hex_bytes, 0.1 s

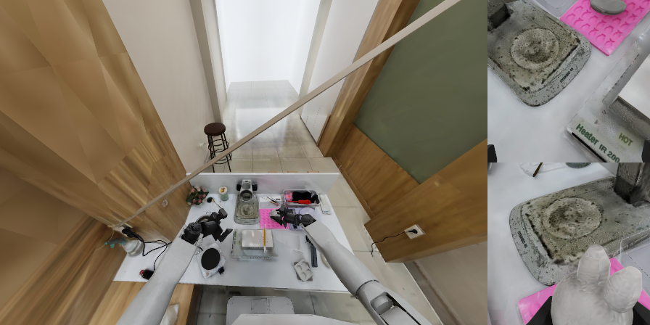R 155 865 393, -80 43 43, 47 0 88, 39. L -128 747 291, 55 71 44, 63 0 -78, 89. Base. Camera 978, -3 70 71, 100 4 0

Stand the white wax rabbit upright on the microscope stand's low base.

80A81589085681D7C0A0D8008008008008008000118008007FD
